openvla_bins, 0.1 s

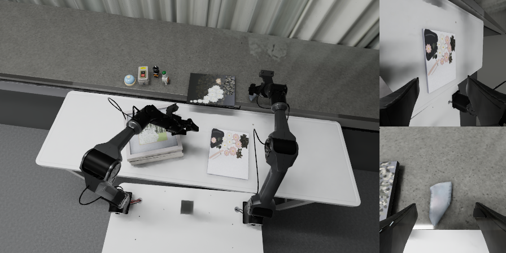R 358 -186 1041, 6 -22 97, 99 12 -3, 76. L 2 17 903, 72 27 64, 69 -21 -69, 69. Camera 1001, 2 -46 -89

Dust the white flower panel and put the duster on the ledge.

128 128 131 126 128 128 191 126 128 127 128 128 127 179
